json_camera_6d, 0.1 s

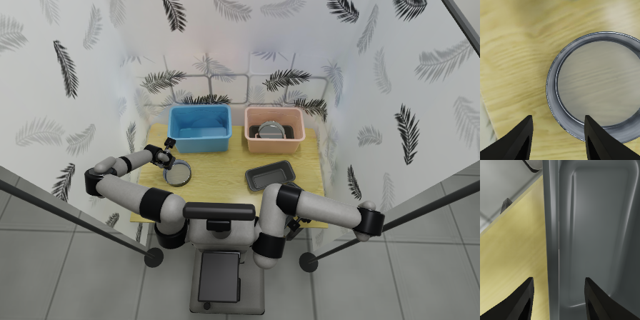R 273 256 1242, -23 29 93, -72 -69 4, 39. L -369 13 1275, -11 15 98, 93 37 4, 40. Camera 1275, 2 -47 -88
{"right": {"position": [0.273, 0.256, 1.242], "rotation": [-0.648, 0.663, -0.375, -0.724, -0.688, 0.036], "gripper": 0.039}, "left": {"position": [-0.369, 0.013, 1.275], "rotation": [0.357, -0.917, 0.180, 0.928, 0.370, 0.043], "gripper": 0.040}}

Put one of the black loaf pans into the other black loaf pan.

{"right": {"position": [0.273, 0.258, 1.249], "rotation": [-0.651, 0.661, -0.372, -0.724, -0.688, 0.045], "gripper": 0.040}, "left": {"position": [-0.369, 0.012, 1.275], "rotation": [0.356, -0.917, 0.180, 0.928, 0.370, 0.044], "gripper": 0.040}}
